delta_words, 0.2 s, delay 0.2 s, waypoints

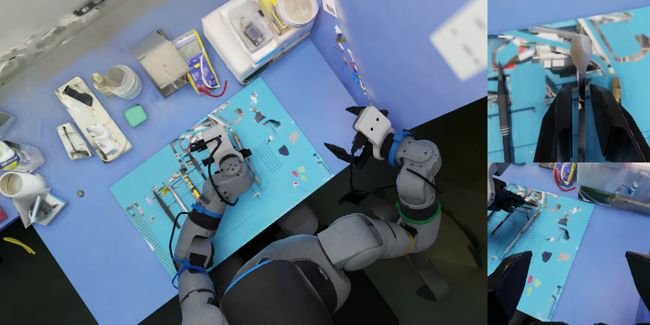R 195 792 129, -69 60 41, 54 5 84, 82. L -54 940 116, -25 81 53, 89 -3 45, 15. Camera 984, 0 100 8, 100 0 0

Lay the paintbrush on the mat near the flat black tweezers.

R right 0 L left 9 down 17 away 1 tipaway 1 ccw 8 tipleft 1 close 15
